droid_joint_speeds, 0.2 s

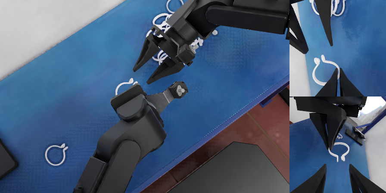R joints -43 25 65 -65 19 39 -47, 541 -13 100, -11 95 -30, 81 26 53, 40. L joints 34 -26 -65 100 8 -27 -66, 508 42 90, 49 -18 -85, -87 2 -50, 3. Torso joints 40. Base. Camera 328 142 885, 21 -15 -97, -59 -80 0

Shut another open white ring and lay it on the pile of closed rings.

[-0.05, -0.08, 0.07, 0.00, 0.09, -0.06, -0.04, 0.60, 0.00, 0.00, 0.00, 0.00, 0.00, 0.00, 0.00, 1.00, 0.000, 0.000, 0.000, 0.00]
